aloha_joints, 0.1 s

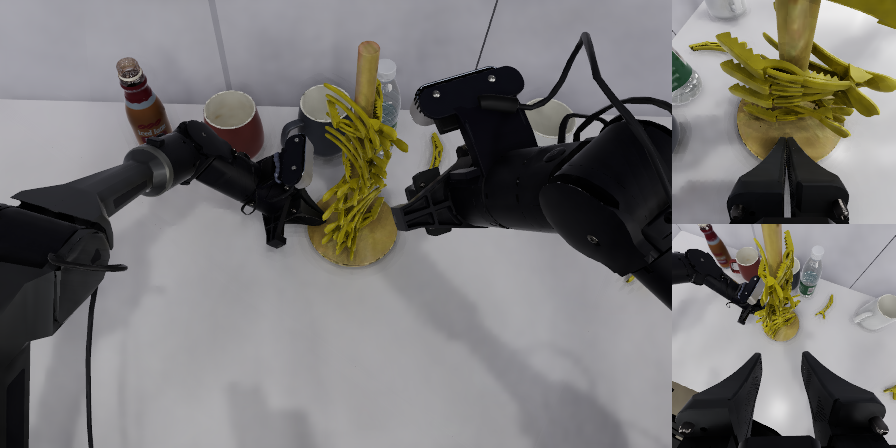R joints 41 78 -83 -13 62 20, 298 -93 285, 54 26 -80, 40 -92 -2, 41. L joints -17 131 -94 -54 54 105, 431 29 20, 3 -72 -70, -100 -1 -2, 0. Camera 1 4 695, 53 0 -85, 2 -100 2
[-0.291, 2.285, -1.638, -0.951, 0.950, 1.830, 0.00, 0.717, 1.370, -1.452, -0.231, 1.085, 0.353, 0.41]

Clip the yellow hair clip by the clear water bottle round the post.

[-0.291, 2.295, -1.635, -0.925, 0.943, 1.818, 0.00, 0.609, 1.295, -1.305, -0.255, 1.045, 0.401, 0.42]
